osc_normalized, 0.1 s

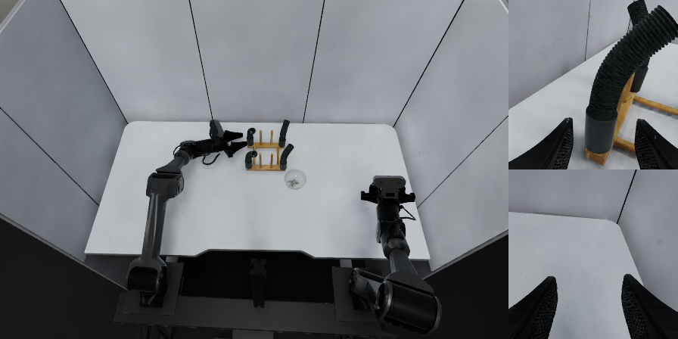R 296 -388 218, 92 -19 -34, -13 -97 19, 46. L 577 72 59, 36 -92 -15, -92 -38 12, 46. Camera -196 -11 1059, 53 3 -85, 2 -100 -2

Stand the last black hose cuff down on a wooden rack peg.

[0.000, 0.000, 0.000, 0.000, 0.000, 0.000, 0.08, -0.027, 0.082, 0.089, 0.014, 0.041, 0.037, 0.09]
